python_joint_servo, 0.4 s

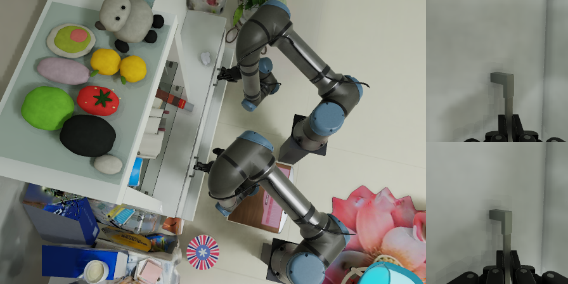R joints -117 -163 -121 56 110 70, 475 -564 189, 71 -1 -70, -70 -1 -71, 9. L joints -121 -161 -118 51 113 67, 475 -49 189, 71 0 -71, -71 0 -71, 9. Camera 331 201 1658, 6 -26 -96, -97 -23 0
right.servo_j([-2.038, -2.838, -2.119, 0.986, 1.921, 1.227])
right.gripper.move(0.009)
left.servo_j([-2.117, -2.816, -2.063, 0.883, 1.976, 1.164])
left.gripper.move(0.009)

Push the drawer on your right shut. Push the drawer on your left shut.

right.servo_j([-2.033, -2.834, -2.110, 0.970, 1.917, 1.232])
right.gripper.move(0.002)
left.servo_j([-2.111, -2.815, -2.057, 0.870, 1.970, 1.168])
left.gripper.move(0.003)
